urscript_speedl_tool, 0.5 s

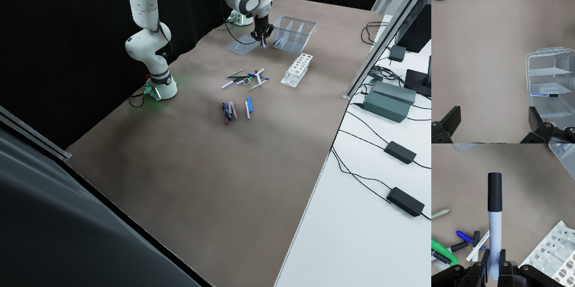R 249 649 1149, 22 97 8, 96 -23 18, 15. L 670 384 1560, 3 100 6, -61 7 -79, 88. Camera 862, -5 83 55, 100 6 0

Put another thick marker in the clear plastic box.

speedl(in_tool([0.240, 0.158, 0.053, -0.30, 0.25, 0.83]), a=5) # right
rq_move(255) # right
speedl(in_tool([0.000, 0.000, 0.000, 0.00, 0.00, 0.00]), a=5) # left
rq_move(0) # left
